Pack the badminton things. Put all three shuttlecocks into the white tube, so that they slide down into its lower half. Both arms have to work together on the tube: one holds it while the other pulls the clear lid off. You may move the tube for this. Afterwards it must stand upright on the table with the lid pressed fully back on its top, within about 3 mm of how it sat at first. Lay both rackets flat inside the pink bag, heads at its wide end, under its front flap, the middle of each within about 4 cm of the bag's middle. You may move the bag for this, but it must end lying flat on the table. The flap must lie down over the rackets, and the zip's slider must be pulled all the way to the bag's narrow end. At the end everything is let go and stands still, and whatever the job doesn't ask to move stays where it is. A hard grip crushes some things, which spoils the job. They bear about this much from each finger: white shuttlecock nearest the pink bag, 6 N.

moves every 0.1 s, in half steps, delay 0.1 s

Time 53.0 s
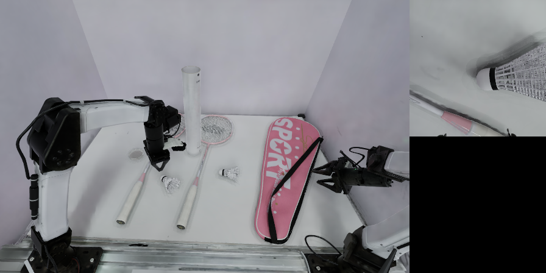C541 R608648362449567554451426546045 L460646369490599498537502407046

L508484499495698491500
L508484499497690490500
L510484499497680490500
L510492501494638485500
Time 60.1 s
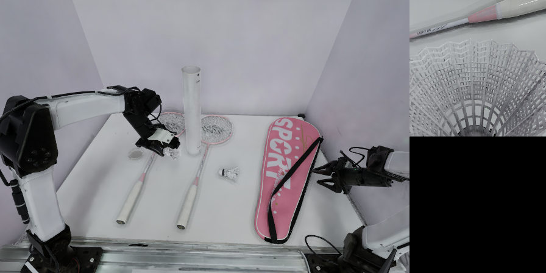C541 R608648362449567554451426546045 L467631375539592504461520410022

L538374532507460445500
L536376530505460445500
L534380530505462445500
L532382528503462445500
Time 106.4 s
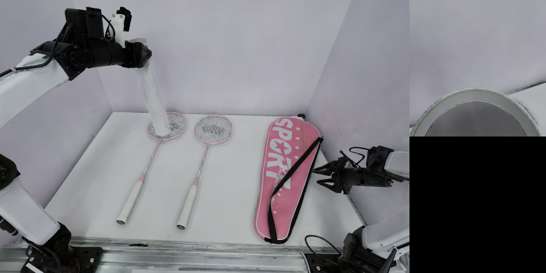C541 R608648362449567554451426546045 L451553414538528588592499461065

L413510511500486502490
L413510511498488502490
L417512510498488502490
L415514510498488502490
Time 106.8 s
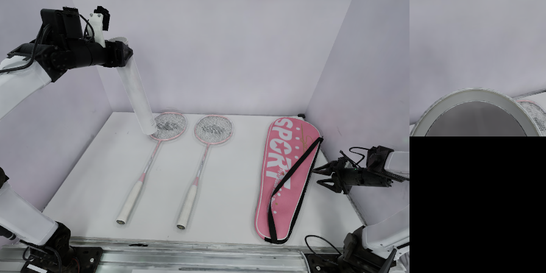C541 R608648362449567554451426546045 L436552414530527592595499470065

L417518510496488502490
L419518510496488502490
L427532511497490504490
L437550512495492505490
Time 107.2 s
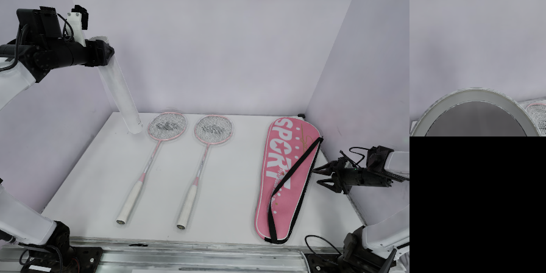C541 R608648362449567554451426546045 L421552414522526594598498478065

R498518504500500502500 L461568513493496505490
R495536509 L482576514492500503490
R488550518502500504500 L498572514492502503490
R480554520 L502562514492504503490
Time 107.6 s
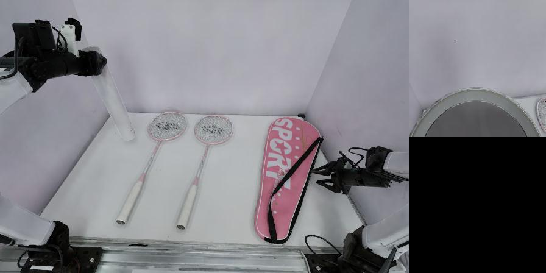C541 R608650363449567554452426546045 L416561414519530593598499481065

R475534529 L499548512494502503490
R475514539508502499500 L499542512495502505490
R475502543508504499500 L497544510493502505490
R475502541504506500500 L497546510491502505490
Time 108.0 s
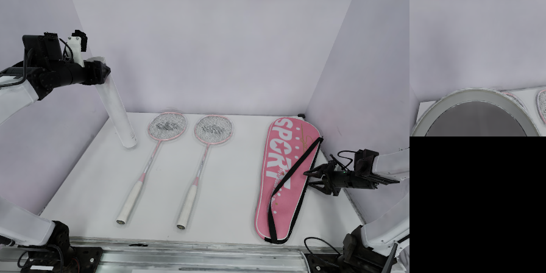C541 R602655367446565554452424544045 L417569414520533592598498480065

R478502535500506496500 L497538510492500503490
R482500530495506495500 L497530510494500503490
R492486521491506489500 L497522510
R502472520488508485500 L497516510
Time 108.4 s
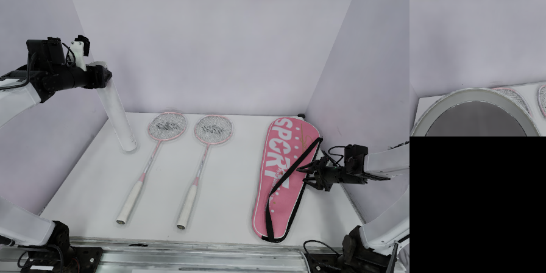C541 R598655369446566552451425545045 L417571414520535592598499480065

R510470519492508485500 L497516508496500502529
R512474515497506488500 L497518508496500502529
R509484509499506492500 L497518508494500503522
R509492507499504494500 L497522506492500503500
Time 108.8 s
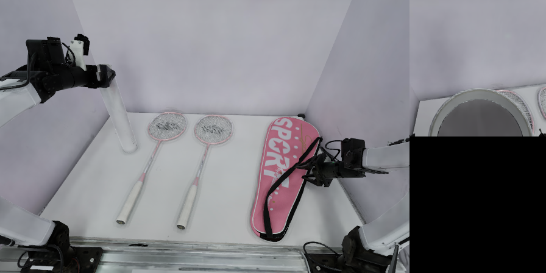C541 R597653371450571550449429549045 L417570415520533592598499479092

R507490509 L497524506492500501500
R507488509 L499524506492500501500
R505488509 L494514481492500501500
R503486510 L491504455492500501500
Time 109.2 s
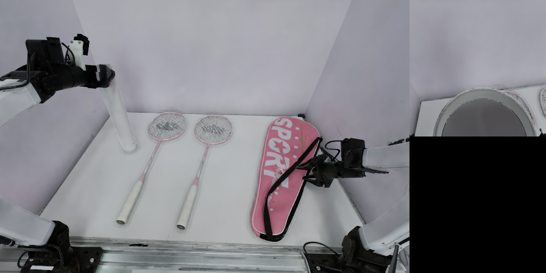C541 R598653371452572550448431550045 L416571415519534592598500480092

R503490508504500500492 L485488427494500501500
R500496504502500500492 L485472405
R500500502500500500484 L488464415
R500502500500500500484 L506488417494502499500
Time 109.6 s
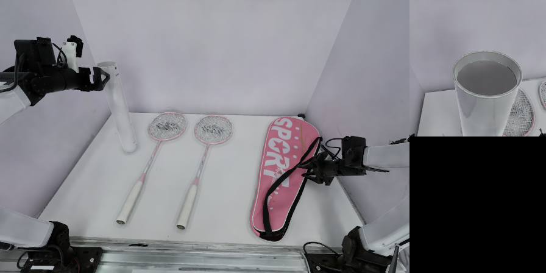C541 R598652372452572551448430549034 L413567405518534592598500481092

R500502500500500500484 L523520421486504500500
R500500500500500500484 L525542437480504500500
R500500500500500500487 L537554443478502503500
R500500500500500500490 L546558448480498502500
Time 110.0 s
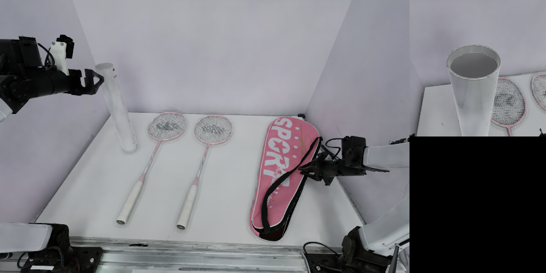C541 R598652372453572551448430549008 L416568395520537590598500478092

R500500500500500502493 L556572449478498503500
L537558459480494502500
R502506498 L529552460482490500500
R502506498 L529552458482488500500
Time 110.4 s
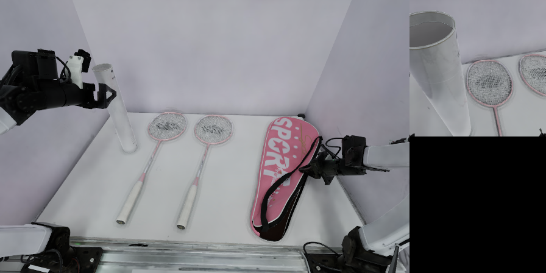C541 R598651372452571551449430550002 L425576389522546586597501475092

R502506498 L544564450480492500500
R502506498 L531552458484492500500
R502506498 L527552460484488500500
R502506498 L527554458482488502500
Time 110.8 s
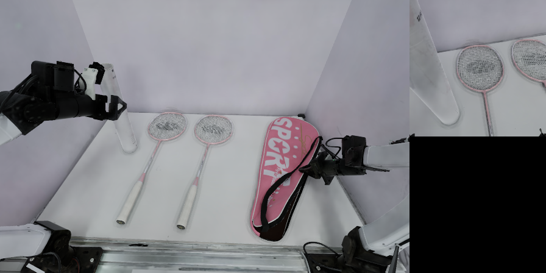C541 R598651372452571551449430550002 L433584384523552582596501473092

R502506498 L540562451480490502500
R500506498 L527550458484490502500
R500506498 L524552461484486502500
R500504498 L525554459484486502500
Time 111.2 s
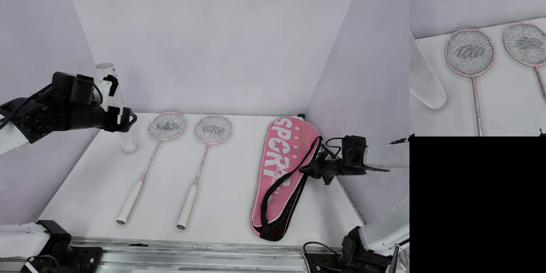C541 R598651372452571551449430550002 L441592377522559578596501472092

R500504498 L538562451482488502500
R500504498 L525556461484488504500
R500504498 L522560465482486504492
R502504498 L524562465483486506492
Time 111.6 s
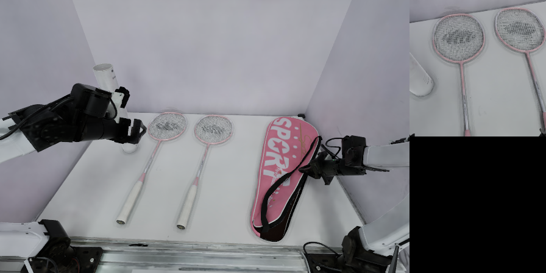C541 R598651372451571551449429549002 L448598371523563574596500471091

R502504498 L537570455481488506484
R502504498 L528560462483488506484
R502504498 L524560463483486508484
R502504498 L524558463485486508484
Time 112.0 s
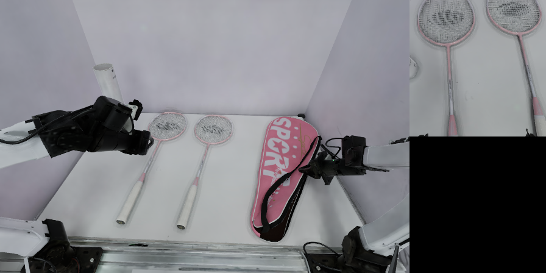C541 R598651372451571551449429549002 L456606365522570568596499471070

R502504498 L535564454483488508484
R500504498 L524552463487490508487
L520552463487488508494
L522552463487486508500
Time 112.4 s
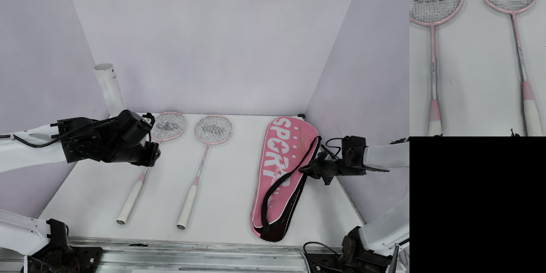C541 R598651372451570551449429549002 L463615359520576562596499471050

L535560454485488508500
L524550463489490507500
L524542465491488505500
L528538466491488505500
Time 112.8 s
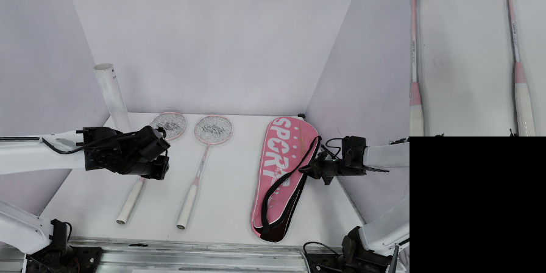C541 R598651372451570551449429549002 L470624352517581556596499471050

L539548457489490507500
L532538468491492507500
L534530468492492503500
L538524467490492501500
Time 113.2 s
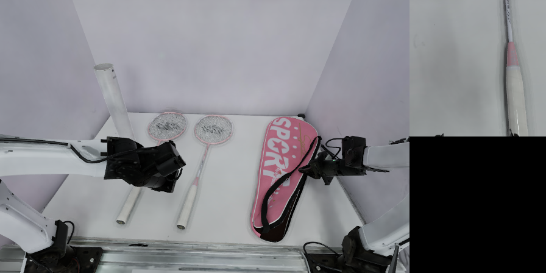C541 R598651372451570551449429549002 L475633346513585550596502472050

L553532455488492501500
L542530461488494501500
L532532464488494503500
L525526471490492501500
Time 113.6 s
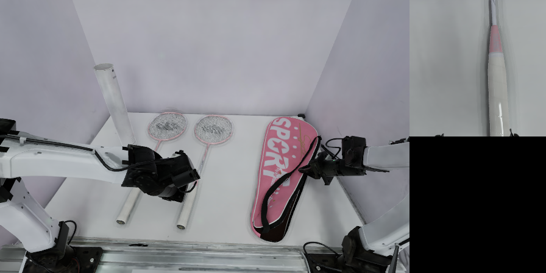C541 R598651372451570551449429548002 L483640341512589545596501472050

L529524472492494501500
L529524470492496501500
L523514477496496500500
L518508486
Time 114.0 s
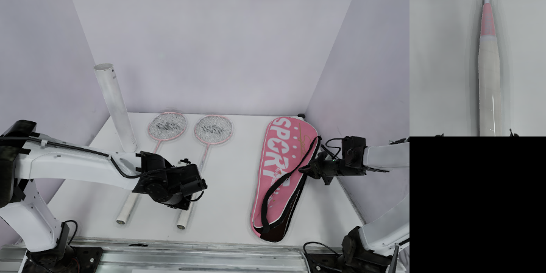C541 R598651372451570551449429548002 L485645338510591541596502472050

L515506492502494496500
L509508495
L505512495
L501518494
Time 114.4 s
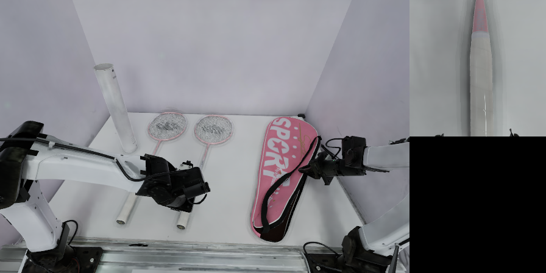C541 R598651372451570551449429548002 L488646337512591541596500473050

L497524492
L493526493499498506500
L489522491499498506500
L489514491501498506500
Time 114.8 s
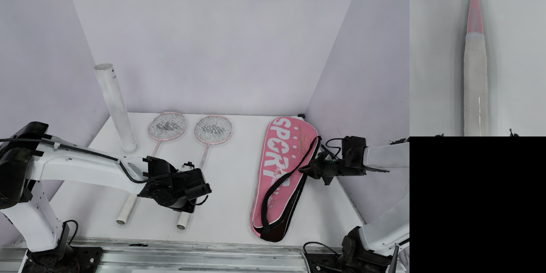C541 R598651372451570551449429548002 L489648337513591541596498473050

L487510493501498506500
L487508493501498506500
L487510493501498506500
L487508493501498506500
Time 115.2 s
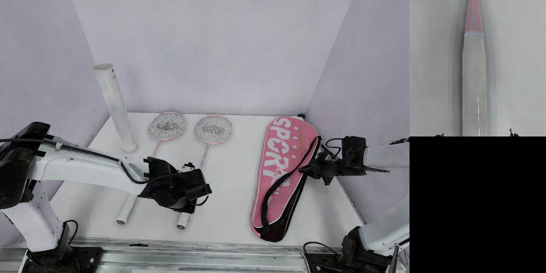C541 R598651372451570551449429548002 L489649337513591540596498473050

L487508495501498506500
L490504499503498506500
L490502501503498506500
L490502503
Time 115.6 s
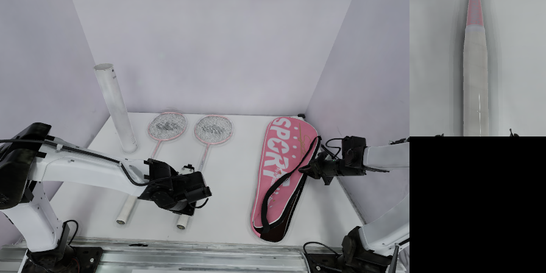C541 R598651372451570551449429548002 L488650336511591540597499474050

L494500503
L497498504
hold
hold
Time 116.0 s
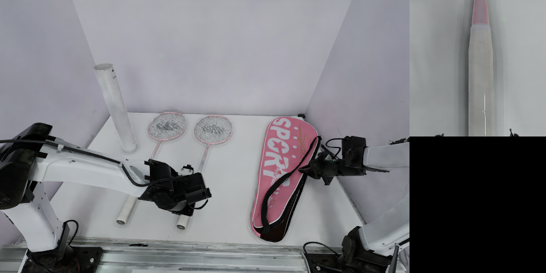C541 R598651372451570551449429548002 L488650336510591541597501474050

hold
hold
L521516504501500490500
L537532508504498481500
L527554505503498488500
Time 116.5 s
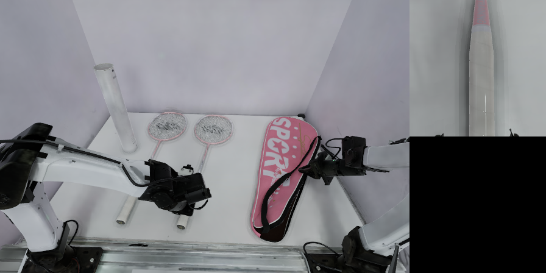C541 R598651372451570551449429548002 L488651336511590541597501474050

L514566502499498494500
L512552501
L516536502501500492500
L514524502501500492500
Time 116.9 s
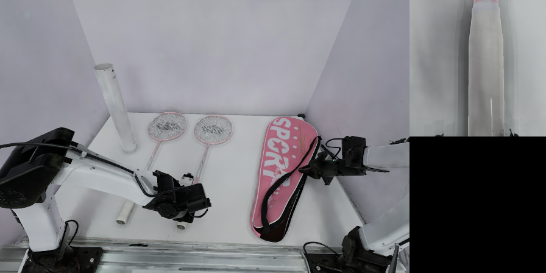C541 R598651372451570551449429548002 L487662336508591541597503475050

L508522501500500496500
L506514501
L508508501
L510502501
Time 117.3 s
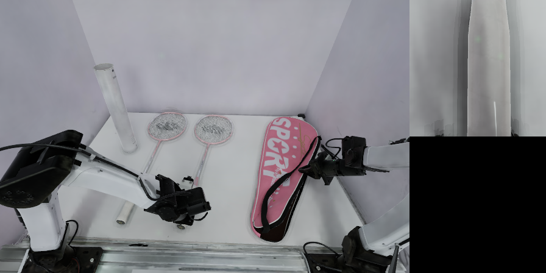C541 R598651372451570551449429548002 L487665336508591541597503475050

L510500501
L510500501499500494460
L510500501499500494460
L508500501500500496465
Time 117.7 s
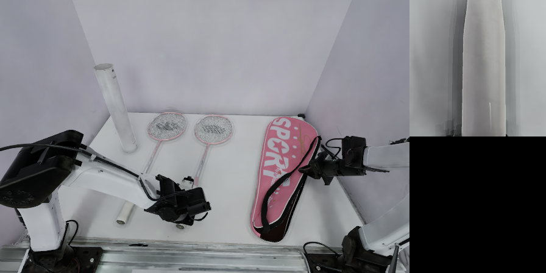C541 R598651372451570551449429548002 L487665336508591541597503475024

L506500501500500496476
L506500499500500496476
L506500499500500498476
L504474498505500495490
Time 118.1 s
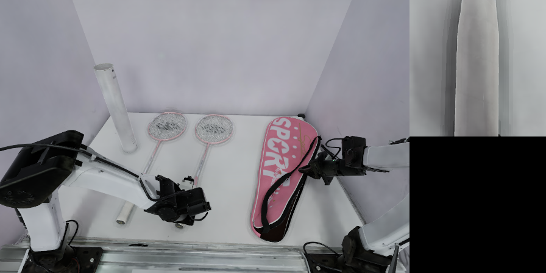C541 R598651372451570551449429548002 L488665336509591541597502475025

L503450496509500493490
L495422495515504490490
L487396495519506488490
L466382504521516487490
